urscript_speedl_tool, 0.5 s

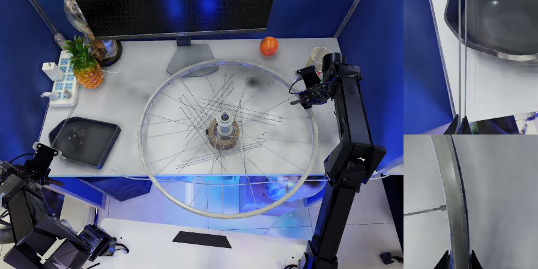R 341 816 486, -10 96 27, 94 0 34, 13. L -542 809 259, -33 71 62, 78 58 -24, 1. Camera 886, -2 91 41, 100 2 0

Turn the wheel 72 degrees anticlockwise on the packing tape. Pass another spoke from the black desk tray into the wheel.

speedl(in_tool([0.000, 0.000, 0.000, 0.00, 0.00, 0.00]), a=5) # right
rq_move(255) # right
speedl(in_tool([0.026, 0.038, -0.034, -0.11, 0.00, -0.11]), a=5) # left
rq_move(255) # left
